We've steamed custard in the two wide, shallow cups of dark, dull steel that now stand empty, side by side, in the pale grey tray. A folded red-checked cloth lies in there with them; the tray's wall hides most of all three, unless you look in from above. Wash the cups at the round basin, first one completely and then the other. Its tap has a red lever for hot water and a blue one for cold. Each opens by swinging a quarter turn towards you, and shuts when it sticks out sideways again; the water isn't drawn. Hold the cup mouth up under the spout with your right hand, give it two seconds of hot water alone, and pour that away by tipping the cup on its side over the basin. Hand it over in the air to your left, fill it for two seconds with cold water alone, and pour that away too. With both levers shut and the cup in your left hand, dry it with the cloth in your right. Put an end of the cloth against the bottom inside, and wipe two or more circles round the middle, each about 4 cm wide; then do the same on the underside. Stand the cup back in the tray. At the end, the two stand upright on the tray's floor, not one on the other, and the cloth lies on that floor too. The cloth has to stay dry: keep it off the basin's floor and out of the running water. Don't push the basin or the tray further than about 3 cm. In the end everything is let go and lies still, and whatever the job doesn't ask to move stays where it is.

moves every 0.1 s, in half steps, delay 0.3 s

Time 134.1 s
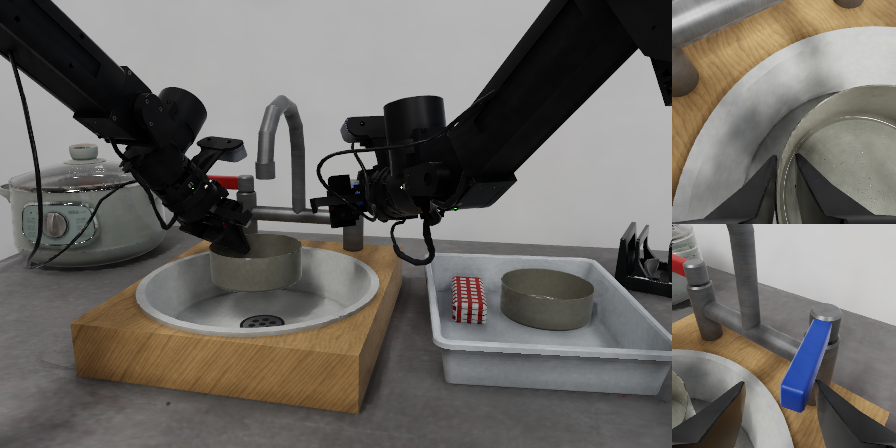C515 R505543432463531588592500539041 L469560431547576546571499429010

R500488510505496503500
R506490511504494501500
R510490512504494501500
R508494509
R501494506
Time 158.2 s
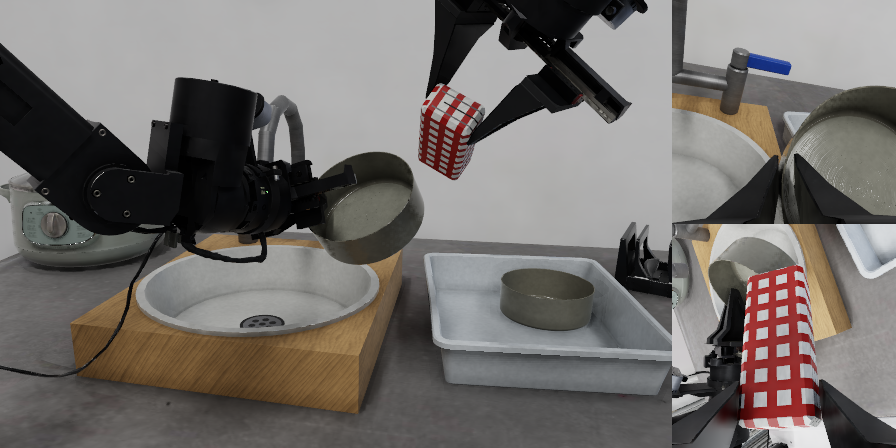C515 R524512360456574550561566456046 L496536396551525582584465458009

R519518503560462469490 L499506484437530478492
R509522505558460470490 L503500479437530476492
R503522506558458472490 L508496476437530476492
R495526507558456474490 L511490470437530476492
R487526508558456474490 L513484467439530476492
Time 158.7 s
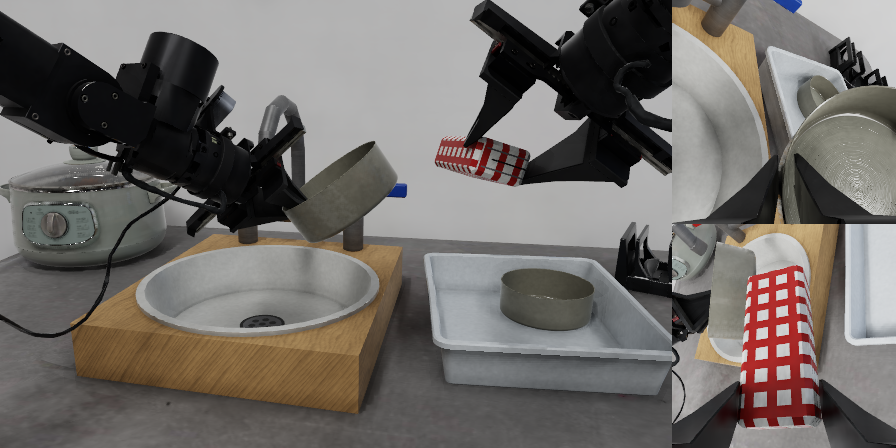C515 R531519358455561565582556504046 L492538396571548552567433470008

R482524513560456473490 L517480467443528477492
R478522516561456475490 L517478467448526479492
R473514519557460478490 L513480471458520483492
R470504524551464479490 L510482476469516485492
R470490527538476485490 L507488483482510491492
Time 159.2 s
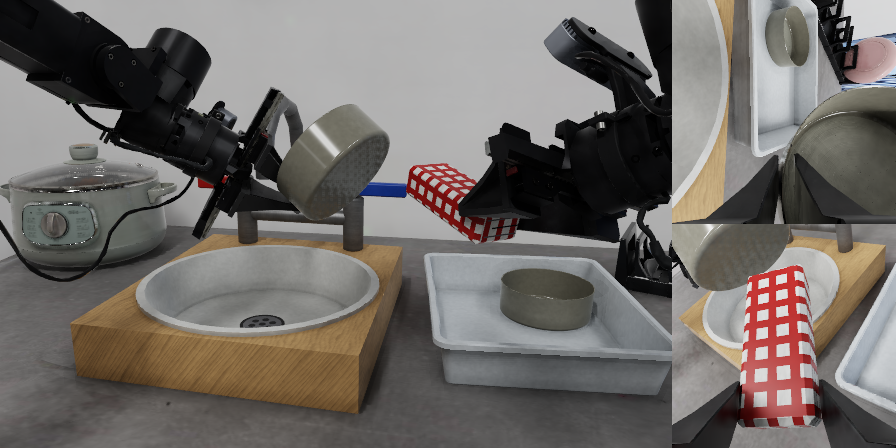C515 R529530359443545569582528549046 L494535391586549513550413497008

R473482529527484493490 L506492489493506495492
R483480519518492499490 L503494493
R491480508512496500490 L503494495
R496482501508498501490 L503496495
R498488502506498501490 L503494495
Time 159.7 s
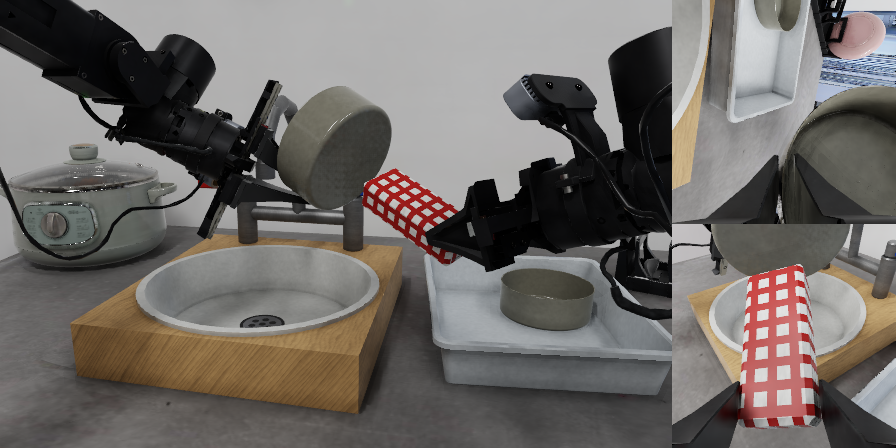C515 R523534364434536566572504570046 L496533388590544499544411510008

R500490502 L503496495
R500488502 L503496495499506496492
R500488500 L503496495
R500488500 L503494493
R500488500 L503494493
